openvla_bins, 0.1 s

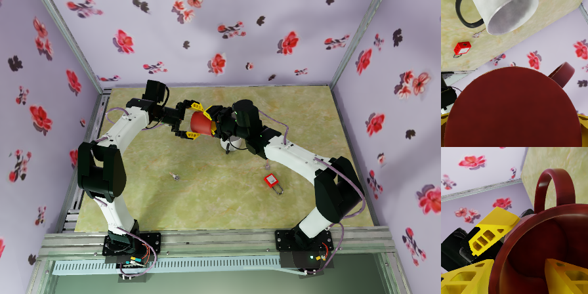R -43 -99 877, -77 -30 56, 16 76 63, 39. L -77 -88 906, 91 17 39, 17 -98 2, 79. Camera 947, 0 -51 -86

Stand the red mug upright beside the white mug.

128 127 128 128 128 128 109 128 128 128 128 128 128 164
